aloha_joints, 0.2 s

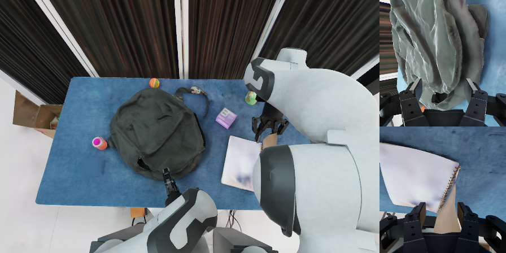R joints 20 32 -28 -108 12 96 -64, 450 -290 100, -64 6 -77, 3 -99 -10, 44. L joints -19 -8 -40 -168 82 133 -113, 284 65 105, 72 31 -62, -55 -28 -78, 58. Camera 194 -4 848, 37 1 -93, 5 -100 1
[-0.326, -0.140, -0.696, -2.927, 1.426, 2.328, -1.965, 0.68, 0.353, 0.565, -0.491, -1.886, 0.217, 1.678, -1.114, 0.52]

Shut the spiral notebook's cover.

[-0.312, -0.018, -0.701, -2.906, 1.502, 2.244, -2.043, 0.68, 0.381, 0.550, -0.509, -1.899, 0.220, 1.696, -1.023, 0.52]
